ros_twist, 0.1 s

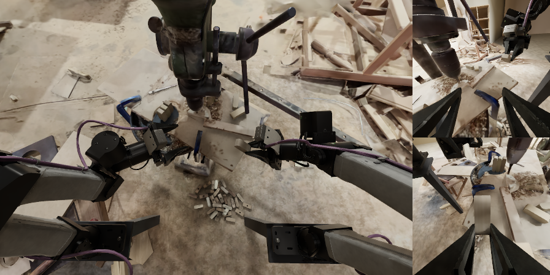R 255 -155 83, 18 80 -57, 97 -25 -4, 22. L 277 65 118, 45 -88 -17, -89 -44 -9, 67. Camera 96 -15 612, 35 0 -94, 1 -100 1

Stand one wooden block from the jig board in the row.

right_twist: {linear: {x: -0.030, y: 0.108, z: -0.005}, angular: {x: 0.35, y: -0.23, z: 0.35}}
right_gripper: {position: 0.012}
left_twist: {linear: {x: -0.071, y: -0.089, z: 0.032}, angular: {x: -0.04, y: -0.13, z: -0.51}}
left_gripper: {position: 0.068}
